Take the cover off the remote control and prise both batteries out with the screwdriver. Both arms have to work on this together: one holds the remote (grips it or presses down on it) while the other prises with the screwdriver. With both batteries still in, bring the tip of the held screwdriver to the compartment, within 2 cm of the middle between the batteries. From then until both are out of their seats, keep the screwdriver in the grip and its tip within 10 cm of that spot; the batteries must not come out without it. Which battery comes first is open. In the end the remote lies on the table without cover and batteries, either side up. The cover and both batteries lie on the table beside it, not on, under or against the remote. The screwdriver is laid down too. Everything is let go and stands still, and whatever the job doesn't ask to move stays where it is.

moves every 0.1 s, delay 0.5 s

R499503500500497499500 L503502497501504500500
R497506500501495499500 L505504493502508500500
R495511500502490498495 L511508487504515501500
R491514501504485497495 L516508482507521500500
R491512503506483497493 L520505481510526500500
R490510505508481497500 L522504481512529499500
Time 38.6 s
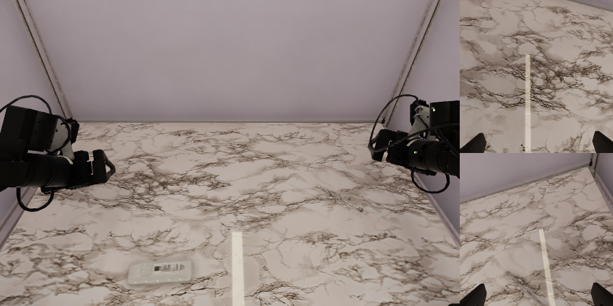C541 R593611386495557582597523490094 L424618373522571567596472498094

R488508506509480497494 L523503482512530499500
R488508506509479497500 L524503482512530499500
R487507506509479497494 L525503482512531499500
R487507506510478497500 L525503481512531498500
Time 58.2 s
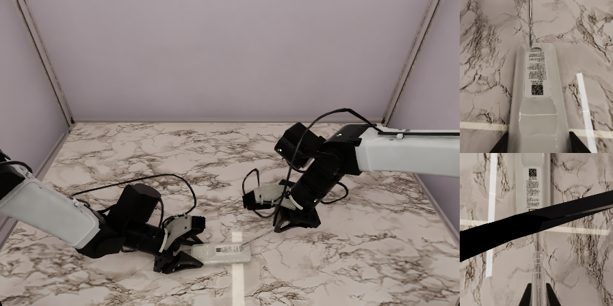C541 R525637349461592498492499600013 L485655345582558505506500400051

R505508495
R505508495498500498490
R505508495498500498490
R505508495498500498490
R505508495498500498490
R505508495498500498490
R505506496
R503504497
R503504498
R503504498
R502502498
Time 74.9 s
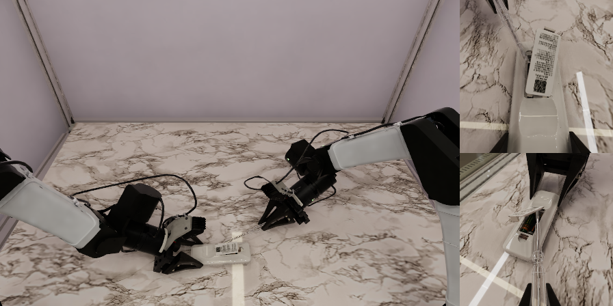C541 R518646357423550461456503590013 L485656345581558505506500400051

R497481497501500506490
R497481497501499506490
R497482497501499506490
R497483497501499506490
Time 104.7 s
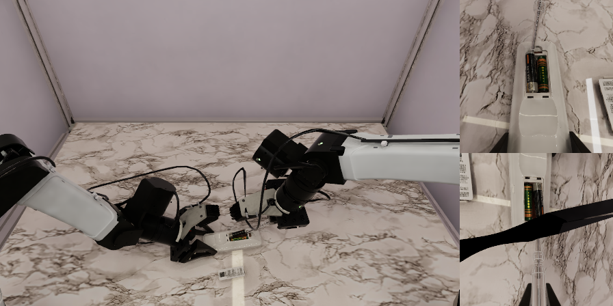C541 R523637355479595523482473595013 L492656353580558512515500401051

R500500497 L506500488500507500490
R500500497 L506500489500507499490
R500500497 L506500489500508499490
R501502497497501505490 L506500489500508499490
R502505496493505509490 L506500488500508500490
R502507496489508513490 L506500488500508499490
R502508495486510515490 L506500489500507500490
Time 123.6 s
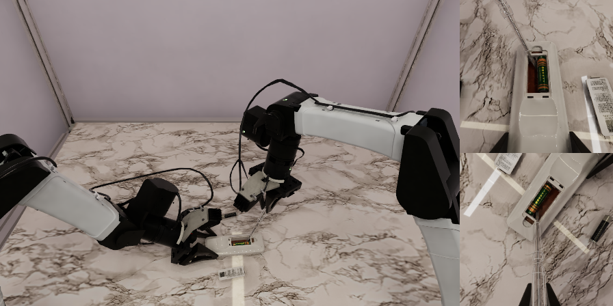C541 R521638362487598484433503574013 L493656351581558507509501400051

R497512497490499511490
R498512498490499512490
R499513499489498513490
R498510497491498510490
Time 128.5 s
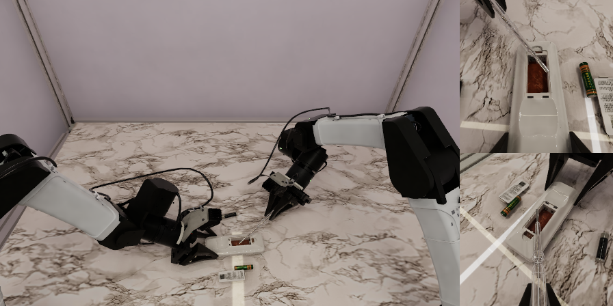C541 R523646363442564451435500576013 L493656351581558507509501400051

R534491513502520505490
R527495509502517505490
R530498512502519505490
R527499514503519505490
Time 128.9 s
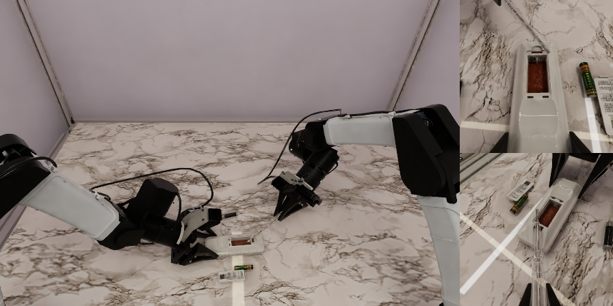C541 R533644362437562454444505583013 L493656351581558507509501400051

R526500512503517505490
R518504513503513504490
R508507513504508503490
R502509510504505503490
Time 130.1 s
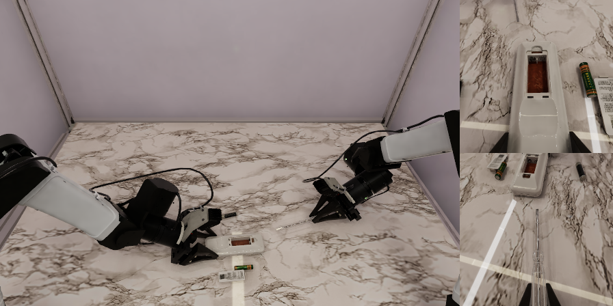C541 R551651366422559479474501597013 L493656351581558507509501400051

R500505503
R500504503
R500502503
R500502502498502501490
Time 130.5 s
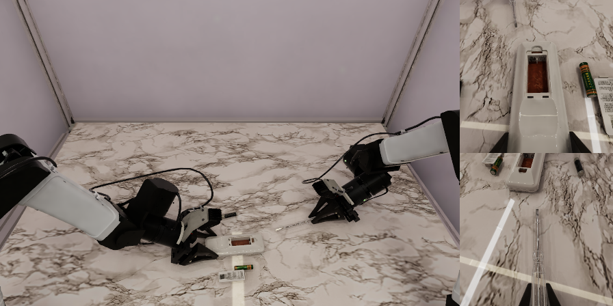C541 R551653366422559480475500597013 L493656351581558507509501400051

R501501502498502501490
R501501502498502501490
R501501502498502501490
R501501502498502501490
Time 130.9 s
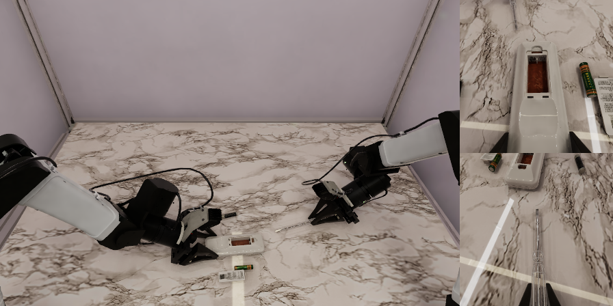C541 R551654366422559480475499597013 L493656351581558507509501400051

R500501502498502501490
R501501502498502501490
R501501502498502501490
R501501502
R501501502
R500501502498502501520 L500500500500500500519
R500501502498501501520 L500500500500499500519
R500501501499501501518 L500500500500500500519
L499499505
L499499505
L499499506500497500500
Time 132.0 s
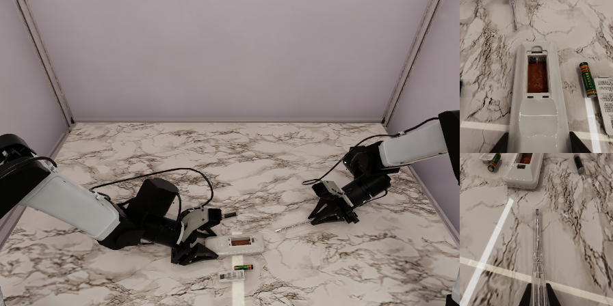C541 R551654367422559480476500597013 L493656351581558507509501400051

L499499506500497500500
R500493501 L498492506500497500500
R500486501 L497485506500497500500
R502473501 L492470506500497500500
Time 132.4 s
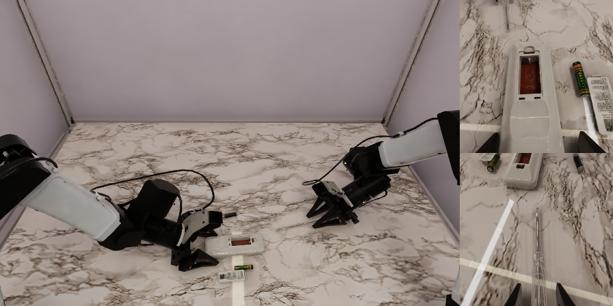C541 R551654367421558480476501597031 L493656349581558505506500400069

R505459502 L487455506500496499500
R508451505 L484444508501496497500
R509448507503499501500 L485434512505497494500
R507462502 L494438519508497490500
R503476498 L504446521510498488500
R501485495 L513454522511499486500
R500487498 L517455524513500485500
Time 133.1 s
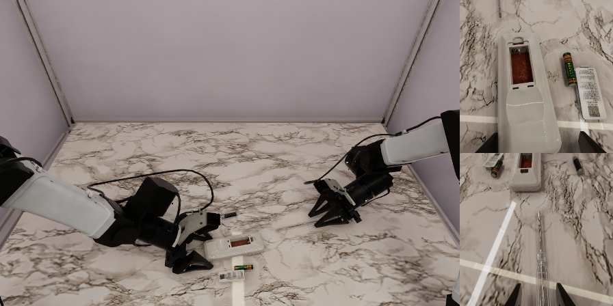C541 R552649367421558480478503597031 L488655344575566500506493400069

R499487500503499500500 L519453526514500484500
R499487501504499500500 L520452527515500483500
R499487502504499500500 L520451527515500483500
R499487502504499500500 L521451528515500482500
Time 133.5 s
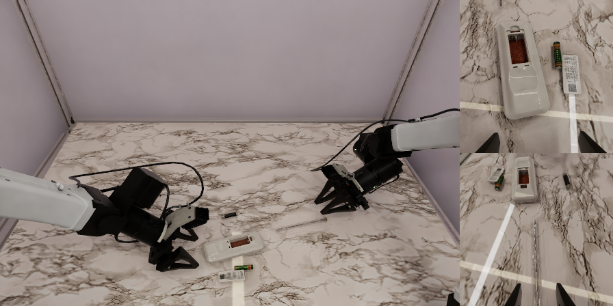C541 R554643368421558480478504597031 L482651343571570499509489401069

R499488502504499500500 L521451528515500482500
R499488502504499500500 L521450528515500482500
R499488502504499500500 L521450528515500482500
R499488502504499500500 L521450528515500482500
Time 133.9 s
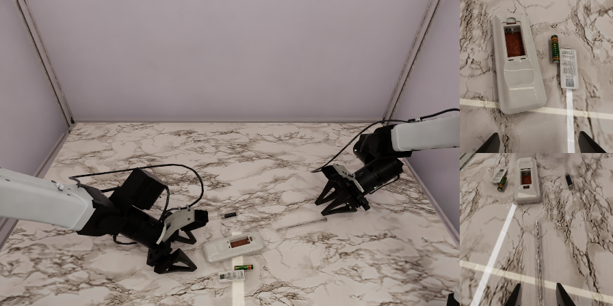C541 R554643367421558479478504597031 L481651342571571498509488401069

R499488502504499500500 L522450528515500482500
R499488501504499500500 L522450529515499482500
R499491501 L521452527515500483500
R499495501 L520455524514500483500
L520455524514500483500
L520455524514500483500
L520456524514500484500
L520456524514500484500
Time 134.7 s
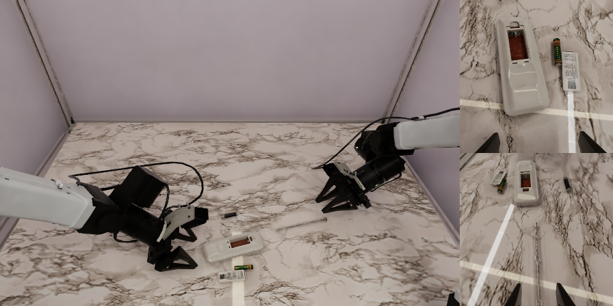C541 R554640368421558481478501597031 L482650343571570499509488401069

L519458522514500484500
L517464519512500486500
R500502499 L515468517511500487500
R501502499 L514469517511500488500
R501502500 L514469517511500488500
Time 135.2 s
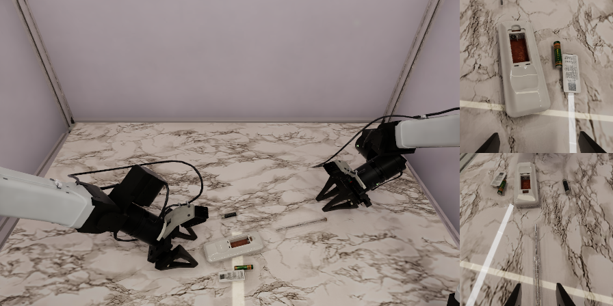C541 R554639368421558481478501597031 L482648344573569500509490401069

R501502500 L514469517511500488500
R500502500 L514469517511500488500
R500502500 L514469517511500488500
R500503500 L514471516510500488500
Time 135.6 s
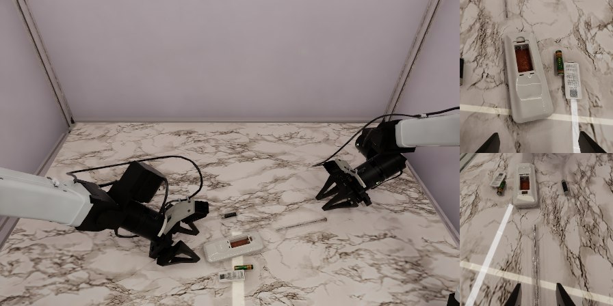C541 R554639368421558481477501597031 L483647345574567501509491401069

R501503500 L513476513509500490500
R501503500 L510484510506500493500
R500503500 L507490507505500495500
R500503500 L507491506504500496500
R500503500 L507491507504500496500
R501503500 L506491506504500496500
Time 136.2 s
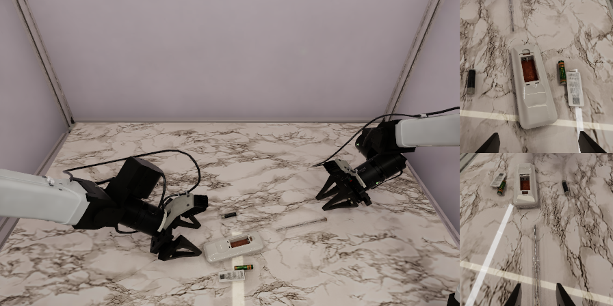C541 R554639368421558481477501597031 L485642347578563504509496400069

R501503500 L506492506504500496500
R500503500 L506492506504500496500
R500503500 L506492506504500496500
R500503499 L506492506504500496500
R501503500 L506493506504500496500
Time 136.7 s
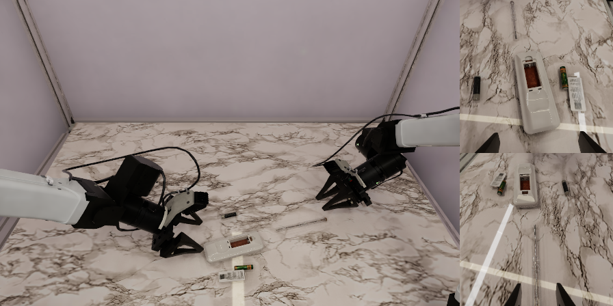C541 R554639368421558481477501597031 L485641348578562505509497400069

R501503500 L506492506504500496500
R501503500 L505493505503500497500
R500503500 L504495504502500497500
R500503500 L504495504502500497500
R500503500 L504496504502500498500
R501502500 L504496504502500498500
R501503500 L503496504502500498500
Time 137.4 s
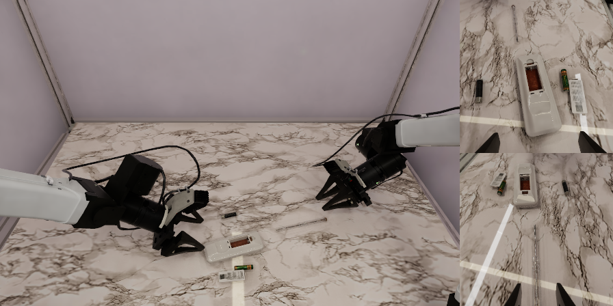C541 R554639368421558481477501597031 L486640348579561505509498400069

R500502500 L503496504
R500502500 L503497504
R500503499 L503497504
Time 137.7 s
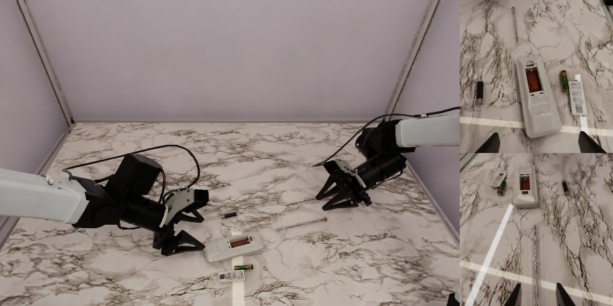C541 R554639368421558481477500597031 L486640348580560505508498400069

done
